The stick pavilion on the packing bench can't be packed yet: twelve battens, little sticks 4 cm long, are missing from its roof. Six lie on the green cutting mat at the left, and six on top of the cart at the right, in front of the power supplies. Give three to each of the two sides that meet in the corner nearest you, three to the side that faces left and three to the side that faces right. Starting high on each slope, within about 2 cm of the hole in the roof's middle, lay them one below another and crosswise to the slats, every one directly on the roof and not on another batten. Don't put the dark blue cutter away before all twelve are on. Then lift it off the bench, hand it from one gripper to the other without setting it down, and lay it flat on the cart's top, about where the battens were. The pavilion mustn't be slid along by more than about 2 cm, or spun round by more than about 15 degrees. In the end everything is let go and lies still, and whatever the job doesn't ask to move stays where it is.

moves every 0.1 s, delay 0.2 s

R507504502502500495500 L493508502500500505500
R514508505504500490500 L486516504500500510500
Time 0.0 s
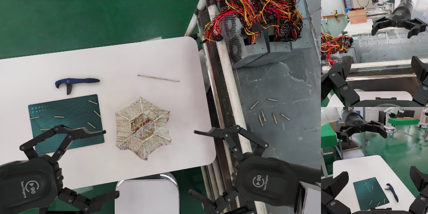C584 R517580231403512520520495598097e619579162 L492578232597508521520509402097e388580162

R521511508504500487500 L479523506500499512500
R523513509504499487500 L476527506500499511500
R525513509504499488500e507473510 L475529506500500511500
R515507506503499493500e507478503 L484518503500500507500e493482501
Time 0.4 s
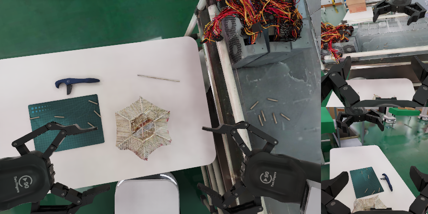C584 R524584234406526520517486598097e621573164 L484586234595522522520511403097e386575163

R517507506502500493500 L485517503500500507500e492481500
R521511508503499490500 L479523506499499509500
R525513509504499488500 L475527508499499511500
R514507506503499493500 L484518503500500507500
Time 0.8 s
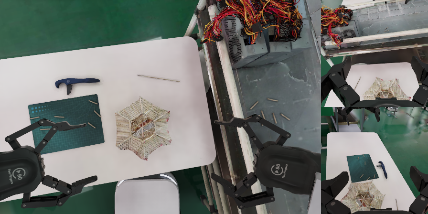C584 R531589236409536521514480597097e622566168 L477595236592533522518513403097e384570164

R514508505502499493500e502481505 L485517503500500507460
R519513506503498490500e502475508 L480525504500500510460e497484504
R525511510504498488500 L475529507500500512460e497482505
R516506506502499492500 L483516506500499507466
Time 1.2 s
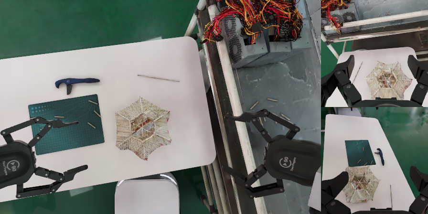C584 R538594239414547520509474596097e622559171 L469604237587545521516515402068e384566166

R514507506502499493460 L485516504500500507478
R519513507502498490460 L480524504500500509489
R523515509503497488460 L476529506499500511500
R513506506502498493466 L486519503499500507500e499488503
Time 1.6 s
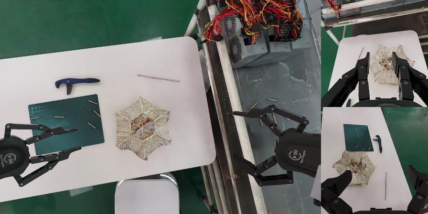C584 R546599242420557520502470595068e622551174 L461613239581555522515516403035e383561168

R513507506501498493478 L487518503500500507500e499487502
R519512507502497490488 L480522506500500509500
R522513509503497489500 L475528507500500511500
R513507506502498493500 L486518504500500507500
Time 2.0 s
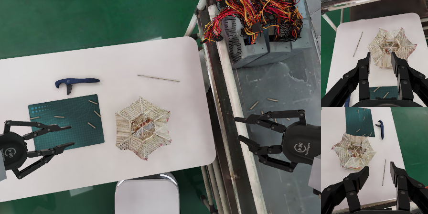C584 R553604244428566519494467594035e620544177 L454622241573565521513517402035e383558170

R514509506501498493500 L486518504500500507500
R518513507502496490500 L481524506500500509500
R522515509502496488500 L477530507499500511500e502490507
R513508506502498493500 L486518505500500507500e501490504
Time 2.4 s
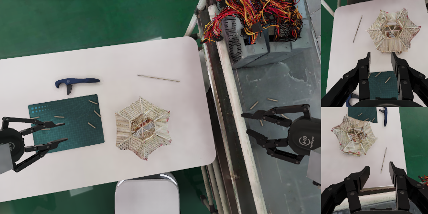C584 R560609247435574519486465593035e618538180 L447631242565573520511518402035e384557171

R513509506501498493500 L487516506500500507500
R518514506501496490500 L481523505500501509500
R521517508502495488500 L477530506500500511500
R512510505501497493500 L486518505500500507500
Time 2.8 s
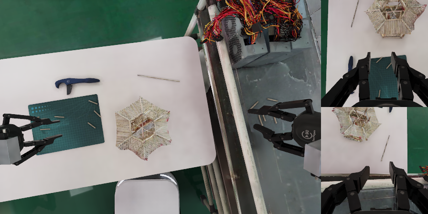C584 R567614250444581518478465591035e615535183 L439640243556581519508518402035e385555173

R514510506501498493500 L487519504500501507500
R518514507501496490500e491490508 L483525505499501509500
R521517508501495488500e489489510 L478531505499500511500e505497508
R512509507501497493500 L487519504500500507500e502496504
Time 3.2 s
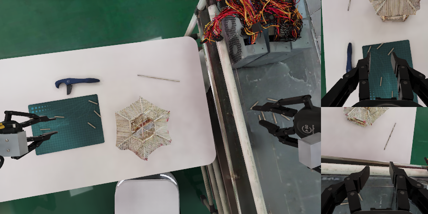C584 R574620251454587517468466589035e612533187 L432649245546587518506518402035e386555176

R511510506501497493500 L487518505500500507500
R518516507500496490500 L484524506500500509500
R520519507500495488500 L480531505499501511500
R511513505500497492500e494496505 L488520503500501507500
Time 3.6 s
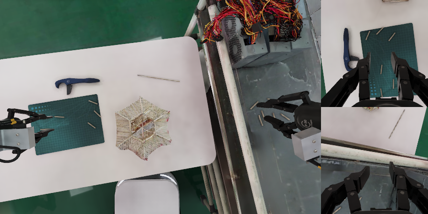C584 R581625254464592516460469586035e608531190 L425659247535592518504517402035e388555178

R511514504500496493500 L488520504500501507500
R515516506500495491500 L483526504499501510500
R518521507500495488500 L480533504499500512500
R511514504500497492500 L489520504500501507500
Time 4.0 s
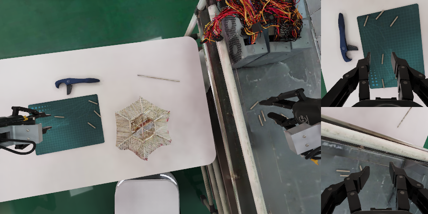C584 R587631257475596515452475584035e605531193 L419668248523596516501516401035e390557181

R510515503499496493500 L490521502499501507500
R514520504499495491500 L486527504499500509500
R515525505499494489500 L485534504499501511500
R508515503499496493500 L490521503500501507500
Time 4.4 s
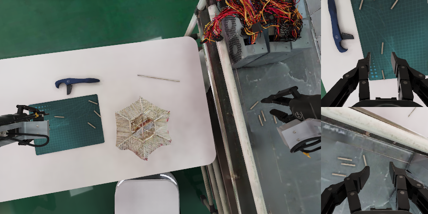C584 R593638259487598513444481581035e602532195 L413678249512598515499515401035e394560185

R506515502499497493500 L493520502500501506500
R507517503499496492500 L491523503499500507500
R506519501498495492500 L493525501499501507500
R504516501499497494500 L496519503500501506500
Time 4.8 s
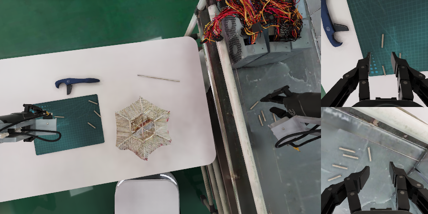C584 R596645260497599512438489578035e599534198 L408688250501599513497513401035e399564188

R503512501499498495500 L495516501499501505500
R503508501499498497500e494500504 L497511501499501503500
R502507501499498497500 L498509501500500503500
R501506501500498497500 L499508500500500504500
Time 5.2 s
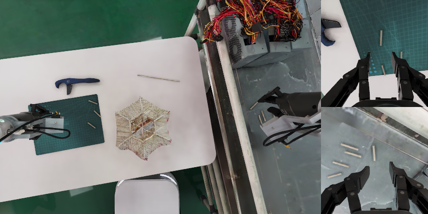C584 R598650260503599510435494575035e596535200 L407694251495599512495512401035e404567192

R499506501500498496500 L501509500500501504500
R501506500499498496500 L501508501500501503500
R501506501499497497500 L500508500499501503500
R500506501499498497500 L499508500499500503500
